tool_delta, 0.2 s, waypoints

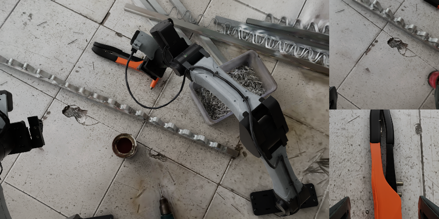R -61 956 370, -58 77 26, 42 2 91, 69. L -338 739 119, -7 89 45, 99 -1 16, 98. Camera 1049, 0 98 21, 100 0 0

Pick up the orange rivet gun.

R508497522501504497499
